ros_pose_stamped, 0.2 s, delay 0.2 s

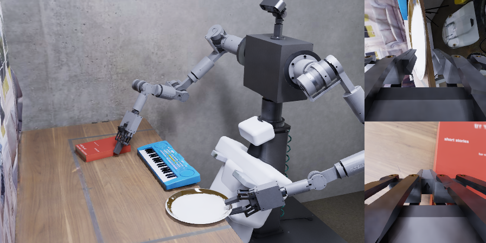R 678 -223 32, 52 19 -83, 34 -94 1, 0. L 370 420 14, 85 -40 -36, -32 15 -93, 33. Camera 1032 1670 878, -33 -88 -34, -94 35 0
right_pose: {position: {x: 0.6779, y: -0.2233, z: 0.0317}, orientation: {x: -0.942, y: -0.168, z: -0.287, w: 0.048}}
right_gripper: {position: 0.0000}
left_pose: {position: {x: 0.3700, y: 0.4202, z: 0.0136}, orientation: {x: -0.441, y: 0.696, z: -0.478, w: 0.304}}
left_gripper: {position: 0.0331}

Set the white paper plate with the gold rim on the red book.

right_pose: {position: {x: 0.6713, y: -0.2344, z: 0.0726}, orientation: {x: -0.940, y: -0.179, z: -0.285, w: 0.054}}
left_pose: {position: {x: 0.3726, y: 0.4185, z: 0.0130}, orientation: {x: -0.442, y: 0.695, z: -0.479, w: 0.304}}
left_gripper: {position: 0.0027}
